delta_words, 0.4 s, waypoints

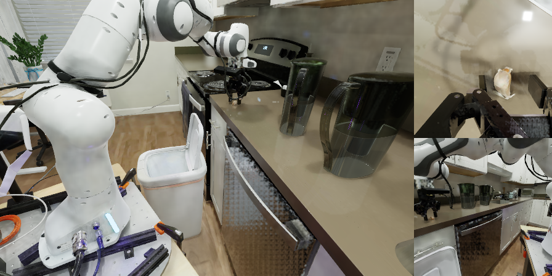R 142 333 998, -1 100 -1, -68 0 73, 54. Camera 349, 0 48 88, 100 0 0

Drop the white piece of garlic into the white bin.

R down 2 near 3 tipaway 0 close 1
